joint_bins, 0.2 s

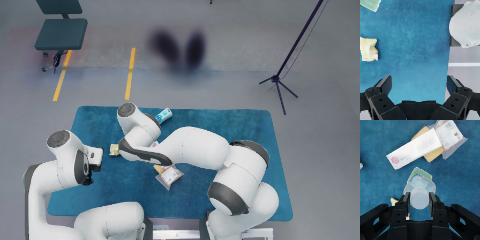R joints 18 3 32 -122 -2 125 96, 349 170 259, 0 0 -100, -100 -2 0, 29. L joints 9 -65 15 -164 13 99 60, 206 357 316, -2 -1 -100, -100 3 1, 85. Camera -94 -2 1265, 50 -3 -87, -4 -100 1

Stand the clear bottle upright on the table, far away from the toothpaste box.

128 127 128 129 129 126 128 0 128 128 128 128 128 128 128 255
